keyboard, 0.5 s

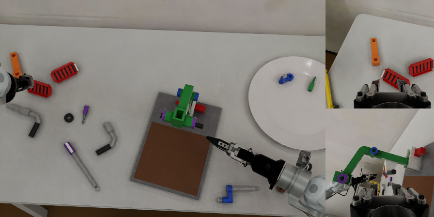R 128 964 352, -85 11 51, 24 95 20, 35. L -405 1004 539, -6 88 48, 97 -5 22, 43. Camera 1092, 0 91 42, 100 0 0

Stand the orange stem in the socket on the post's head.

R> d26 r24 s16 i10 q1 l12 L> a27 f12 w21 k3 q6 j2
